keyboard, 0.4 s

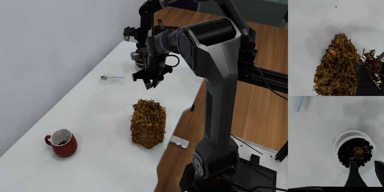R -16 650 994, -7 100 2, 3 -2 100, 35. L 24 554 617, -8 98 21, 94 0 34, 23. Camera 780, 0 71 71, 100 0 0

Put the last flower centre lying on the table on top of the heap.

L> d12 f11 s32 x21
